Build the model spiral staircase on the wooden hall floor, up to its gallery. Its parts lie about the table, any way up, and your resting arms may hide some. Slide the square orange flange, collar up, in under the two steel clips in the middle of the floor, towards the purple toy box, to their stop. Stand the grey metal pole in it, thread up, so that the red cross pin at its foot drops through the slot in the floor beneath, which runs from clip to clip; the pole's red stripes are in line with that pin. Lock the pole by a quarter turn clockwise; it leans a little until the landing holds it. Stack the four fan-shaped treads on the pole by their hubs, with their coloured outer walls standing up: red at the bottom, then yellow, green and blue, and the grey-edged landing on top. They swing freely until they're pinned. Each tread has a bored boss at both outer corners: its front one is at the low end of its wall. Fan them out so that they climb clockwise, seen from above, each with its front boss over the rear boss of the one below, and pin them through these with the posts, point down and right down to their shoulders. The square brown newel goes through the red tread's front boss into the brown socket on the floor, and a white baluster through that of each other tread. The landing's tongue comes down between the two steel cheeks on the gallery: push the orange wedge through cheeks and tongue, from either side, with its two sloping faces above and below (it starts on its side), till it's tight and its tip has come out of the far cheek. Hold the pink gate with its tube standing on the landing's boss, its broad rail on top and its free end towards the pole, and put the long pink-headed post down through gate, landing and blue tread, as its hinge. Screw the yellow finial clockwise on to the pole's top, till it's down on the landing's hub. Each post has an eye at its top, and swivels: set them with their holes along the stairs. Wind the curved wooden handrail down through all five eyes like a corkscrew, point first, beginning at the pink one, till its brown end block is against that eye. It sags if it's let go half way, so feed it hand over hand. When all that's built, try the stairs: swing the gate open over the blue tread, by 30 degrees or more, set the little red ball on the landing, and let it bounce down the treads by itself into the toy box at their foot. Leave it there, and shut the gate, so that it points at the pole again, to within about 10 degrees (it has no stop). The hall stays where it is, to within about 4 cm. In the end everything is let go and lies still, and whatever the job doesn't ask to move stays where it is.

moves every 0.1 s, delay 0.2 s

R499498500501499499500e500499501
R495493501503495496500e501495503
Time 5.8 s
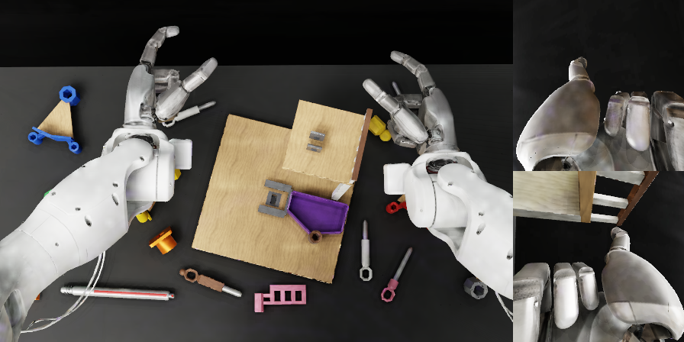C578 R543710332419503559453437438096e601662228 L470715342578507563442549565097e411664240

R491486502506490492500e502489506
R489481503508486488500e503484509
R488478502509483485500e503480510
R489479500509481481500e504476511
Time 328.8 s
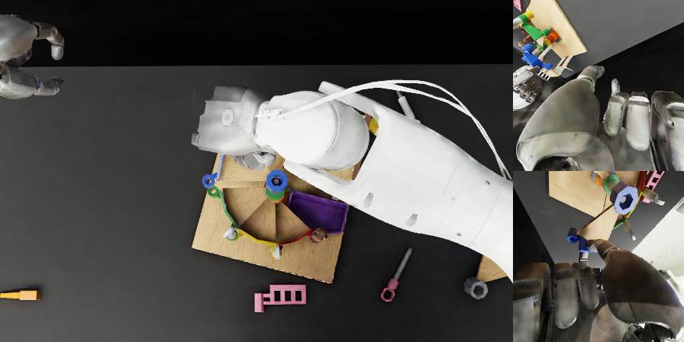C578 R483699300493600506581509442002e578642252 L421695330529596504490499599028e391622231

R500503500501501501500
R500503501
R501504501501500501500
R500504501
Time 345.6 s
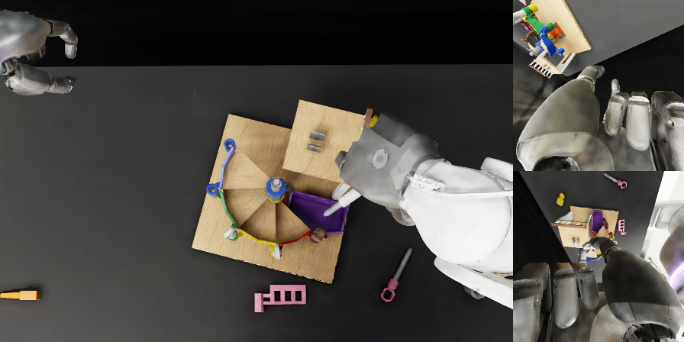C578 R530671284522597514555499417018e613621227 L432694331535594498489506599028e394624235

L608495475478505483500e528515527
L613490461475509482500e531519526
L610484449474513482500e532522523
L600478442474515483500e533524520
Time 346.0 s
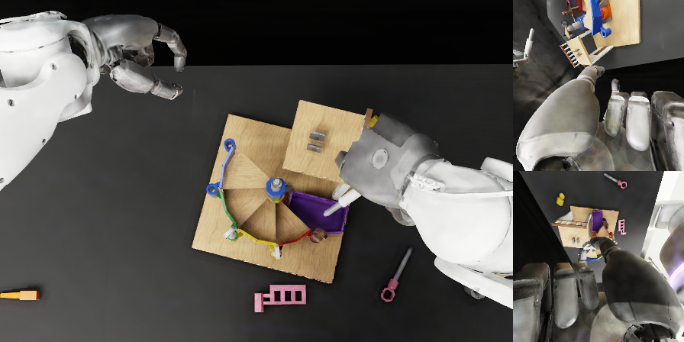C578 R530671284522597514555499417018e613621227 L478690321556576467503539592028e405630245

L584473441476517484500e531523516
L564472446480516486500e527520511
L544476458486512490500e520516507
L524485476492508494500e512510504
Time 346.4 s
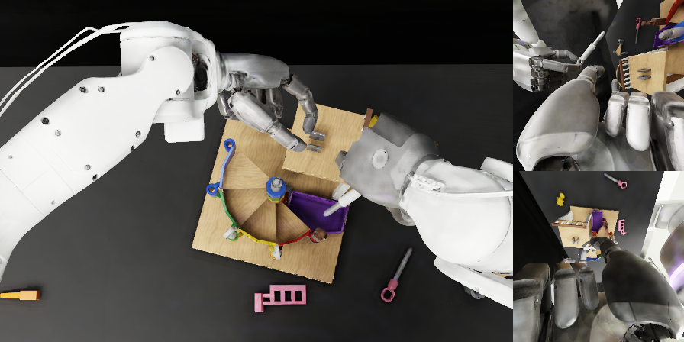C578 R530671284522597514555499417018e613621227 L515679296558542431535564568028e417638252

L508495491497503498500e505504502
hold
hold
hold
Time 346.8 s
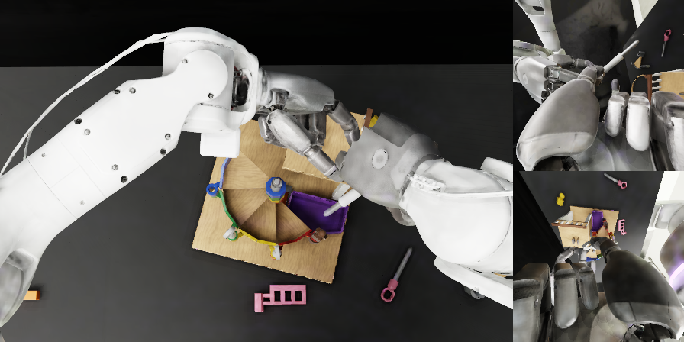C578 R530671284522597514555499417018e613621227 L521676290555535424543567561028e421642254

hold
L501502497
L503504495499500501500
L503504495
L503504494
L502503496
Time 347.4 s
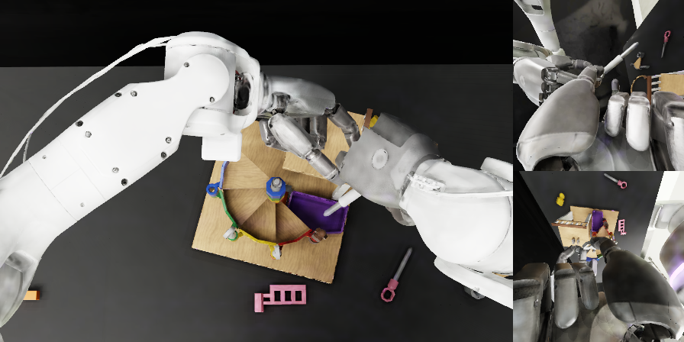C578 R530671284522597514555499417018e613621227 L522677288555534424542567561028e420642254

L501502497500501501500e501494501
L502503496e501493501
L503501496
L503501496
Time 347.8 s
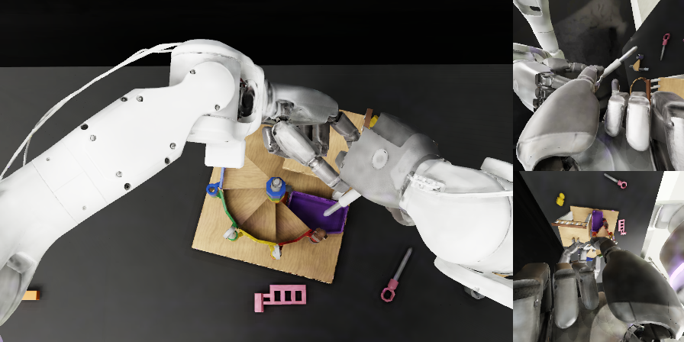C578 R530671284522597514555499417018e613621227 L522678287554535423542568560028e420641254

L502501497
L502502497
L502502497
L501502497
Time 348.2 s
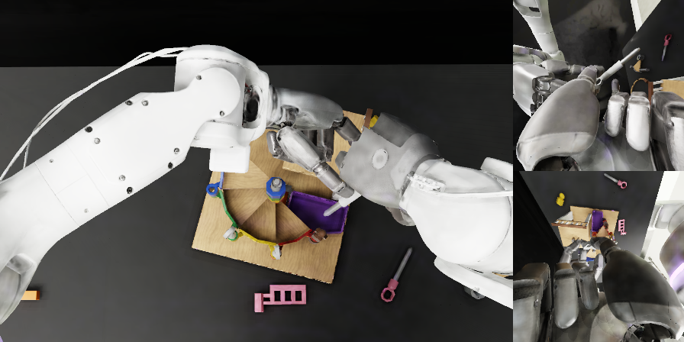C578 R530671284522597514555499417018e613621227 L523678285554535423542568560028e421641254

L501502499
L501502499
L501502498
L502502497
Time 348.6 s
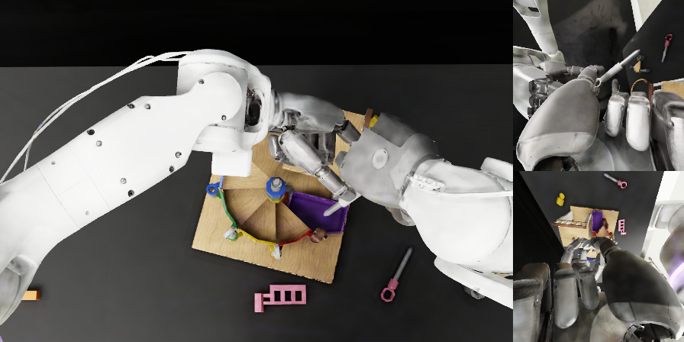C578 R530671284522597514555499417018e613621227 L524679284554535423542568560028e420641254

L502502497
L501502497
L501502497
L501501498e500495501
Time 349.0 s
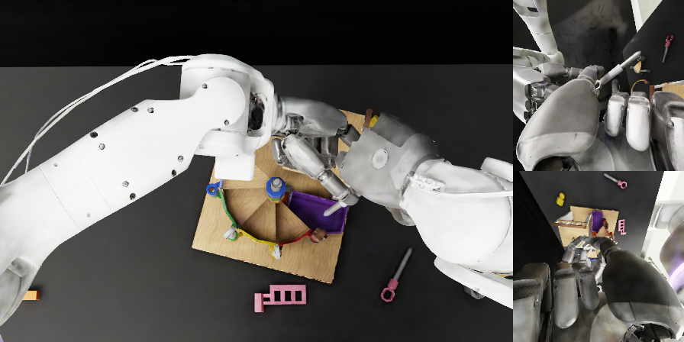C578 R530671284522597514555499417018e613621227 L525679283554534423542568560028e420641254

L501501499500500501471e501495501
L501499500500500500471
L500500500500500500492
L500500500500500500492
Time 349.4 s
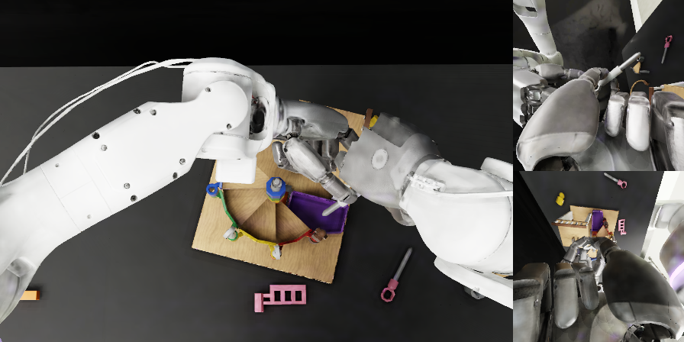C578 R530671284522597514555500417018e613621228 L525680282554535423542568560011e420641254

L500500500500500500492
hold
hold
hold
hold
R500500500500500499506
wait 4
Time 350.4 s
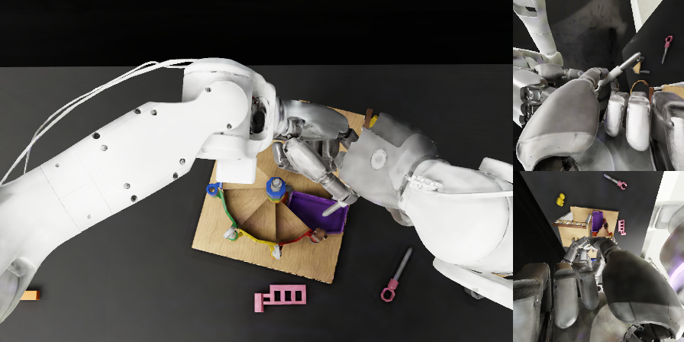C578 R530671284523596514555499417018e613620228 L525680282554535423542568560011e420641254

R500500500500500500514
R499499500500500500511
R499498500500500500513
R499498500501500501510
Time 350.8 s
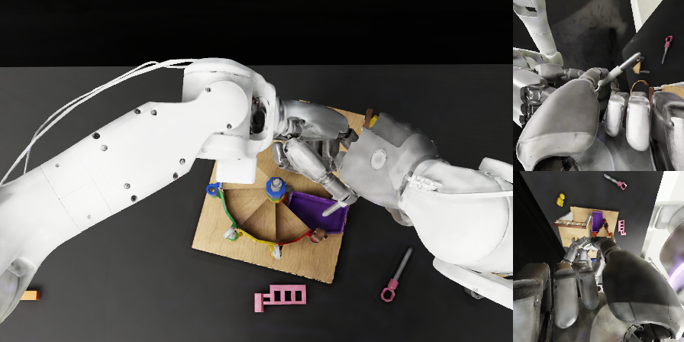C578 R530671284523596514555499417024e613620228 L525680282554535423542568560011e420641254

R500498500501500501505
Re499491499
R497490498e498486500
R494479498
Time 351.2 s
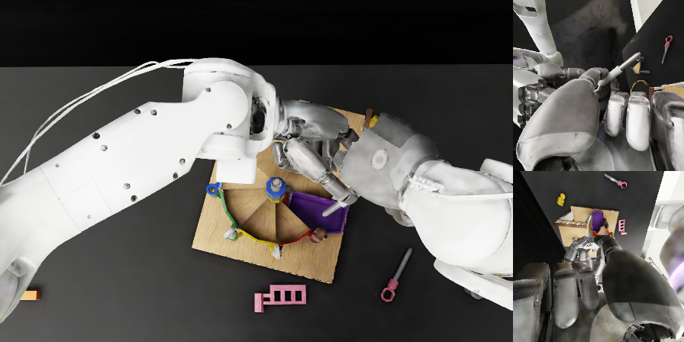C578 R530670284522596514555499417032e613619228 L525680282554535423542568560011e420641254

R494471497
R494465496
R495467497
R496471498e495478498
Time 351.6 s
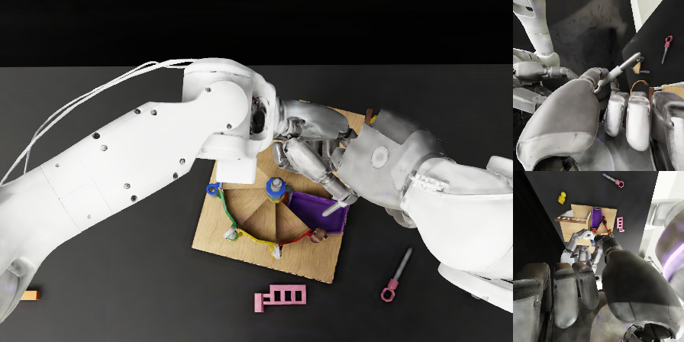C578 R528659282522596514555500417032e612613227 L525680282554535423542568560011e420641254

R497484499e496483498
R499494501
hold
hold
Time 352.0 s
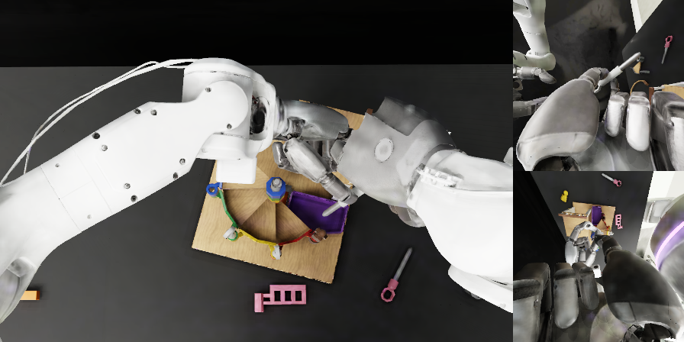C578 R527651282522596515555500417032e610608227 L525680282554535423542568560011e420641254

hold
R499501504499501501500e499502502
R500504515497504506500e499507504
R503510529495508511500e500513505
R509516542494511515500e500519506
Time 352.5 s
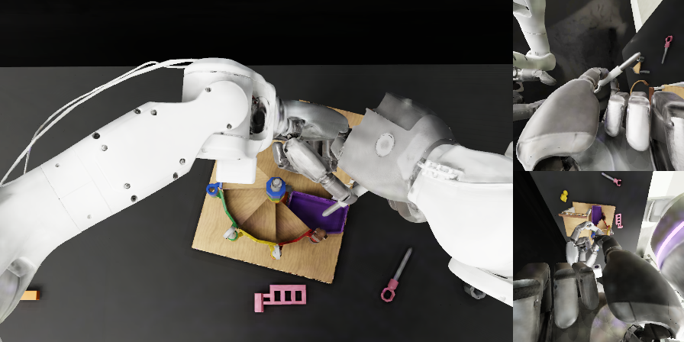C578 R527652285519597512553501415032e610610228 L525680282554535423542568560011e420641254

R517524551493514517500e500524507
R528533556493517517500e500528506
R538542556494519516500e500530505
R548550552495520514500e500531503
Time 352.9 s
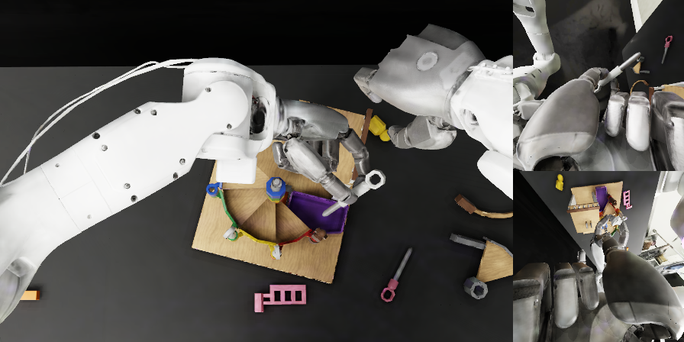C578 R535661307495600502533503405032e611620230 L525680282554535423542568560011e420641254

R554555543496520512500e500530500
R556555532497518509500e500527498
R552550521498515506500e500523498
R541539512499512503500e500517498
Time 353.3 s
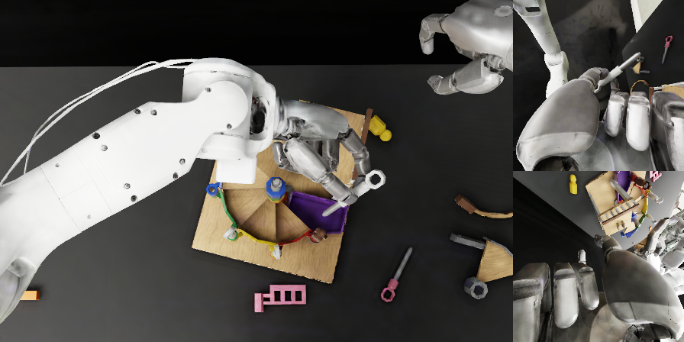C578 R559683327477597501502501400032e611631231 L525680282554535423542568560011e420641254

R524523505499507501500e500510499
R509508502e499504500
hold
hold
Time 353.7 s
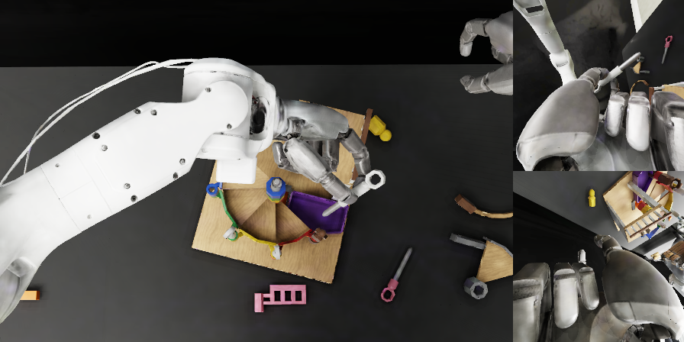C578 R571694331475597502491500400033e611637230 L525680282554535423542568560011e420641254

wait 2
L499500500500499499492e497502499
L495502502501495497492e489506494
L490504506501490494492e479512488
L483505509502485491492e471516481
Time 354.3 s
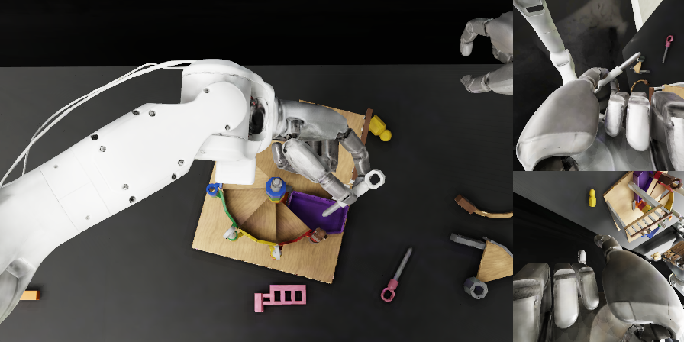C578 R571694331474597502491500400033e611637230 L524680283559533427541566563011e416643251

L477506510504482490492e464518474
L470504511505479490492e461517467
L463501510507477490492e459514461
L458499509510476491492e460510456
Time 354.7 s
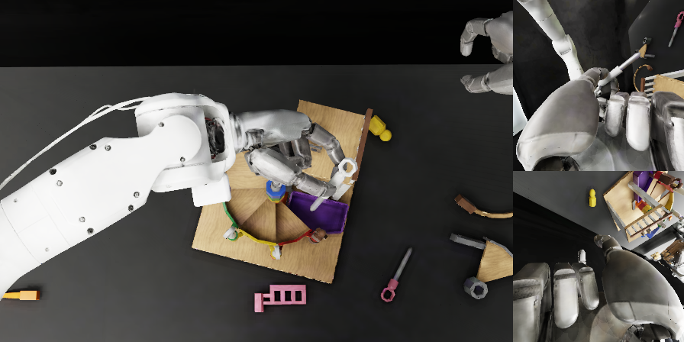C578 R571694331474597502491500400033e611637230 L513681287582527450530555578011e402649239

L455496506511477493492e463504453
L455492501512478495492e468498453
L457489498513480496492e473493456
L462488495512484498492e478489461
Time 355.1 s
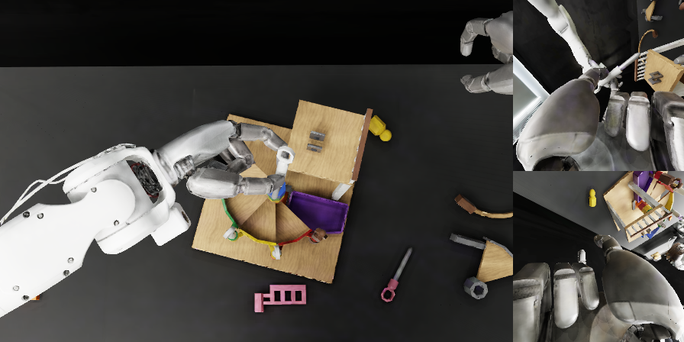C578 R571694331474597502491500400033e611637230 L494678289596523485505537593011e387650221

L469488493510487500492e484488468
L478490494508491500492e489490476
L488495496505495500492e494494487
L496498498e498498495
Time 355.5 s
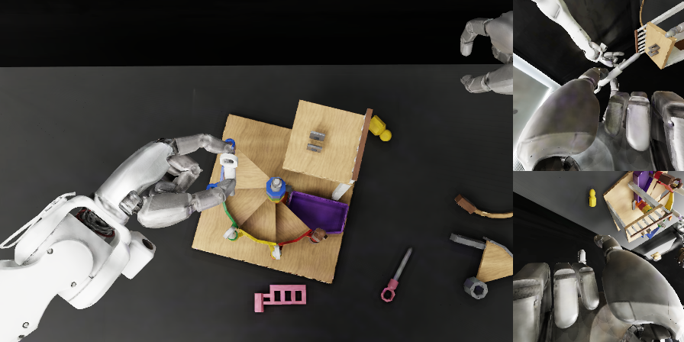C578 R571694331474597502491500400033e611637230 L483673286597522504490524596011e381647210

hold
hold
hold
hold
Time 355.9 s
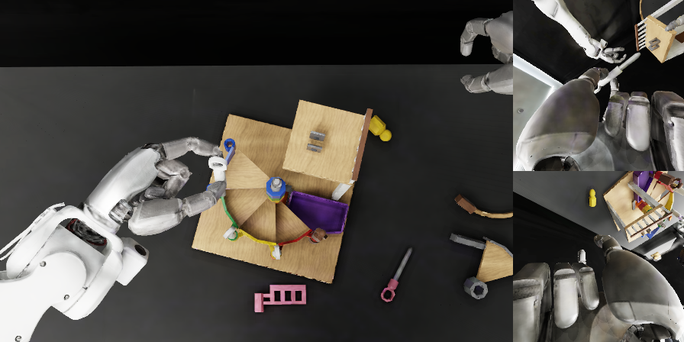C578 R571694331474597502491500400033e611637230 L482673286597522507488522597011e381649208

L497508505502498500492e501504502
L491530516506493499492e506515506
L487554520511490500492e511527509
L487568510514490503492e514533508
L492565498513493504492e514531504
L497543492508497503492e510521501
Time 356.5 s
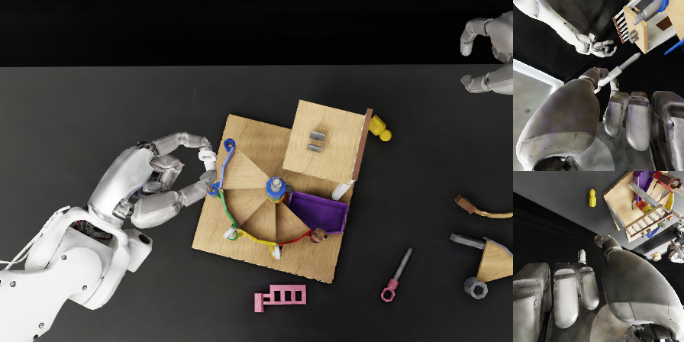C578 R571694331474597502491500400033e611637230 L477693293595521523475506597011e383655210

L500516495503499501492e504508499
L500503499
hold
hold
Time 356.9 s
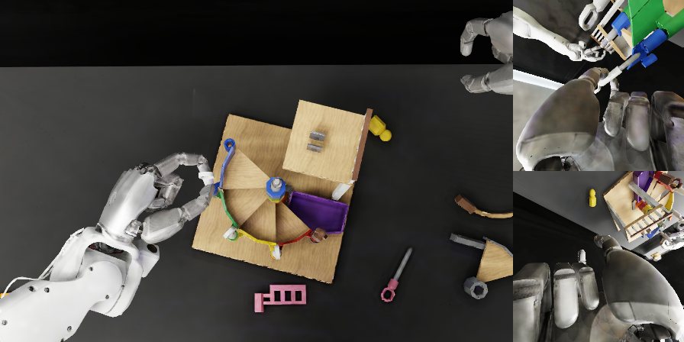C578 R571694331474597502491500400033e611637230 L476704290594522527472499596011e386662210

hold
L500501500
L500503500500500499492
L500503499500500498492
L500502500
L500502500
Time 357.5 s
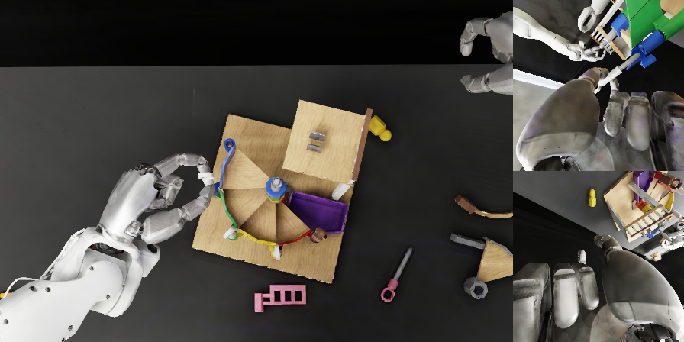C578 R571694331474597502491500400033e611637230 L476705290594521527472499596011e387662210

L500503500
L500504500
L500504500
L500503500e502507495
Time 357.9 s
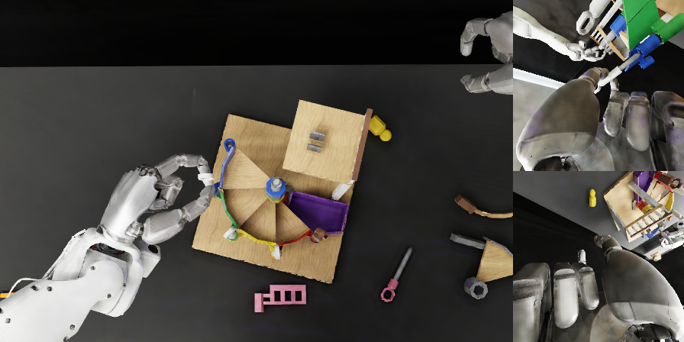C578 R571694331474597502491500400033e611637230 L476706290594521527472499596011e387663210

L500503500e502507494
L500506499
L501504500499500499492
L501503500
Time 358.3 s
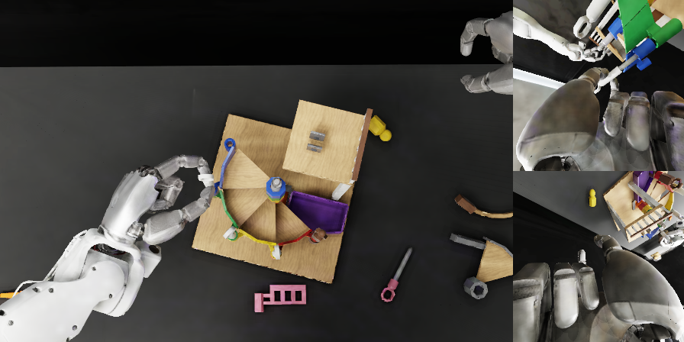C578 R571694331474597502491500400033e611637230 L476708290594520528472499596011e388665209

L500504500
L500504500
L500503500
L500503500
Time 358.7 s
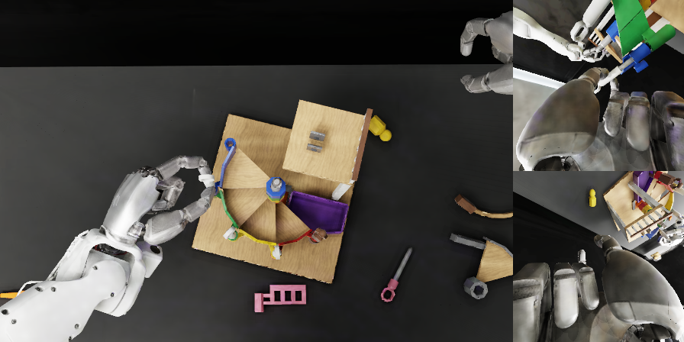C578 R571694331474597502491500400033e611637230 L476709291594520528472500596011e388666209

L501504500e503507496
L501504500e503507495
L500504498
L500503499
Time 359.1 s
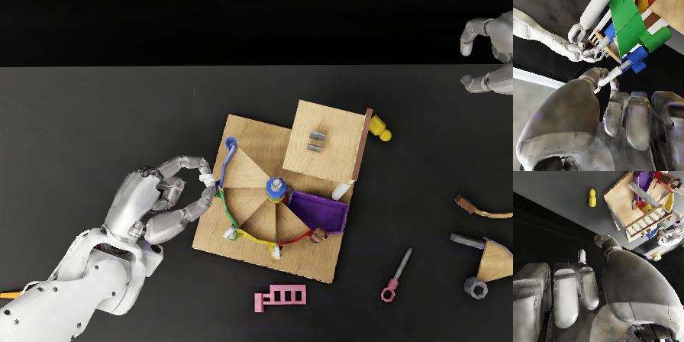C578 R571694331474597502491500400033e611637230 L476711290594520528472500596011e389668208

L500503500
L501503500
L501504500
L500504500
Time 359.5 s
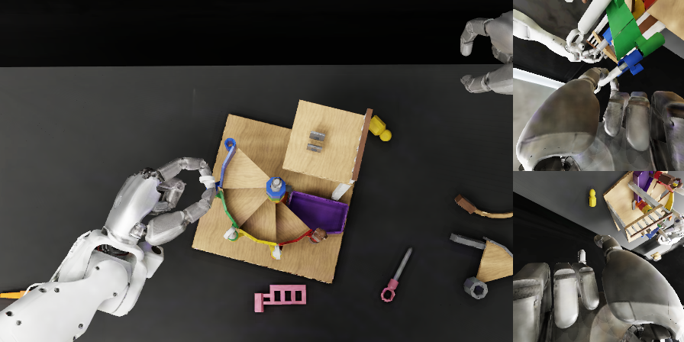C578 R571694331474597502491500400033e611637230 L476712291594520528472500596011e390669208

L500504500
L501504500e503507495
L501503499e503507495
L501505498
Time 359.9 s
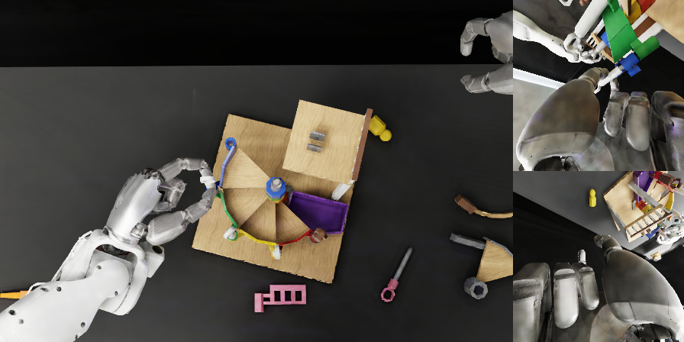C578 R571694331474597502491500400033e611637230 L476713291594520528472499596011e390670208

L500504500
L500503500
L501503500
L501502500
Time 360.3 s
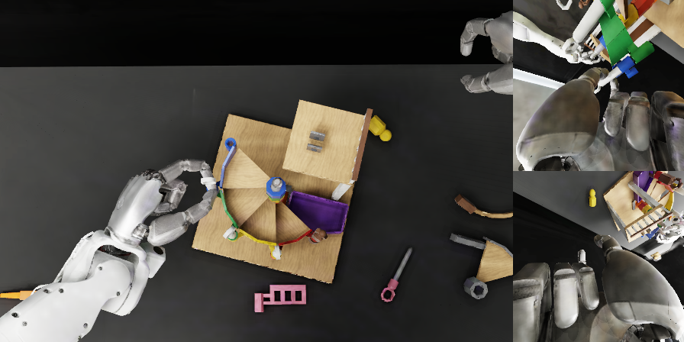C578 R571694331474597502491500400033e611637230 L476715291594520528472499596011e391671207

L500500500
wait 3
L500501500500500500514
hold
L499500499500500500512
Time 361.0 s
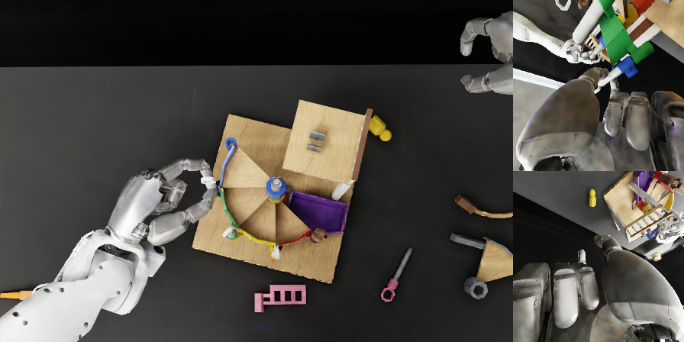C578 R571694331474597502491500400033e611637230 L476715291594520528472499596011e391672207

L498499499
L499499500500500500508
L499499500500500500507
L494498498
